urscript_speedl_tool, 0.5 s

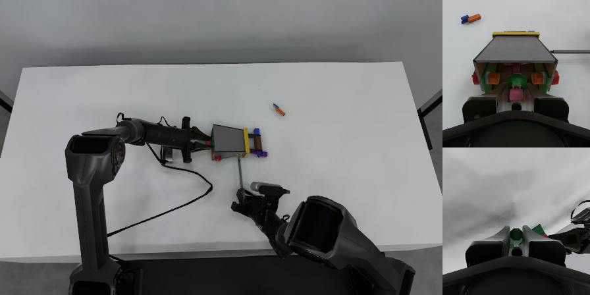R 47 923 228, -42 61 67, -85 -52 -6, 15. L -62 909 386, 84 55 5, 7 0 -100, 22. Camera 954, -2 93 38, 100 2 0

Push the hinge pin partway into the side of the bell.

speedl(in_tool([0.000, 0.000, 0.000, 0.00, 0.00, 0.00]), a=5) # right
rq_move(255) # right
speedl(in_tool([0.012, 0.000, 0.026, 0.00, 0.00, 0.00]), a=5) # left
rq_move(255) # left
